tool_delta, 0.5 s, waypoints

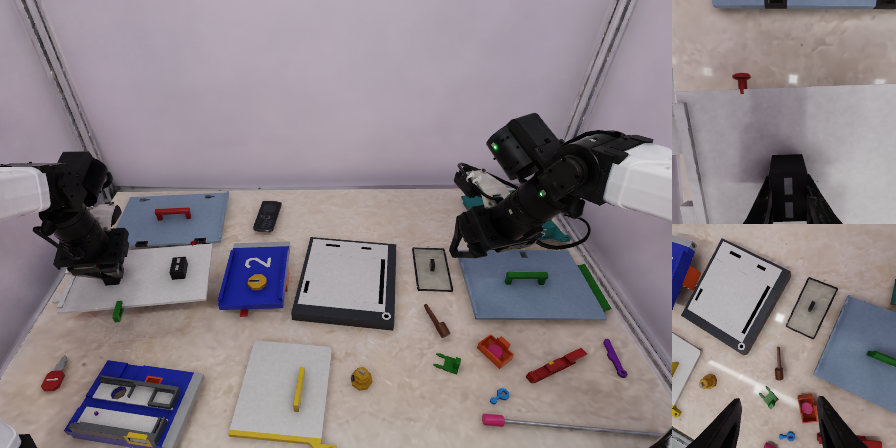R 218 472 501, -30 88 36, 91 14 40, 59. L -400 565 532, -5 96 26, 99 1 13, 24. Camera 664, 0 65 76, 100 0 0

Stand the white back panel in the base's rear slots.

R500500500500500500501 L524574400506536483476
